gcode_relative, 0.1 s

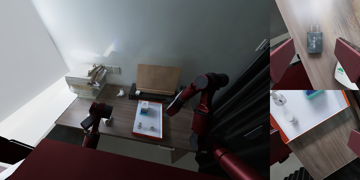R 483 -141 214, 21 19 -96, 84 -53 8, 92. L 385 376 64, 17 37 -91, 92 -40 1, 56. Base. Head 10 42. Camera 94 11 704, 73 13 -67, 18 -98 0

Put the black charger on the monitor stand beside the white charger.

T1 G91 G1 X0.0 Y0.0 Z0.0 A0.0 B0.0 C0.0 S92.0
T2 G91 G1 X0.6 Y0.6 Z-5.5 A0.0 B0.0 C0.0 S55.2
